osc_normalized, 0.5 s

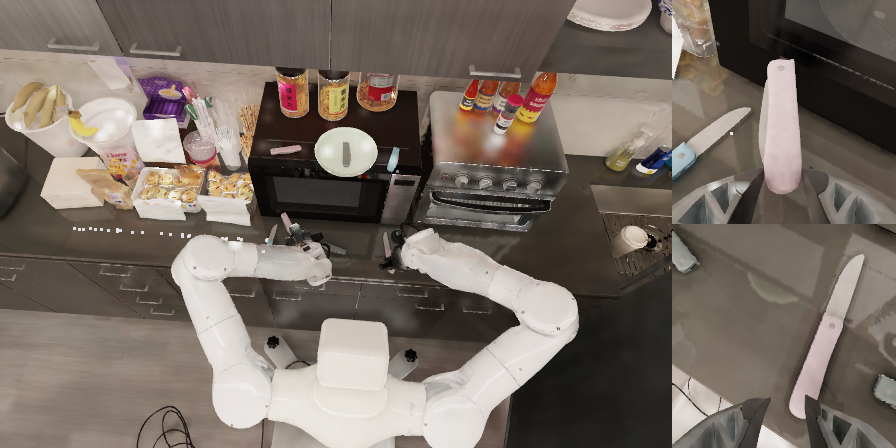R 450 -119 74, 28 22 -93, 52 -85 -4, 19. L 518 204 64, 67 37 -65, 54 -84 8, 20. Camera -84 34 1216, 50 3 -87, 10 -100 2

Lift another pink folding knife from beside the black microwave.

[-0.023, 0.091, 0.212, 0.027, -0.019, 0.276, 0.51, -0.158, 0.103, 0.097, 0.251, -0.302, -0.422, 1.00]
